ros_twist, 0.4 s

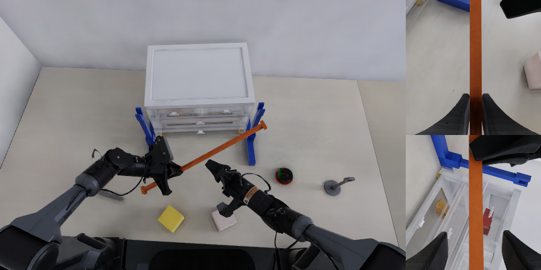R 243 -26 193, 62 73 -30, 0 38 93, 48. L 238 83 159, 17 -66 -73, -91 -39 15, 10. Camera 10 -6 937, 41 2 -91, 5 -100 0

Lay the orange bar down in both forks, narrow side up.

right_twist: {linear: {x: 0.047, y: 0.059, z: -0.028}, angular: {x: -0.01, y: 0.00, z: 0.00}}
right_gripper: {position: 0.048}
left_twist: {linear: {x: 0.000, y: 0.000, z: 0.000}, angular: {x: 0.00, y: 0.00, z: 0.00}}
left_gripper: {position: 0.000}
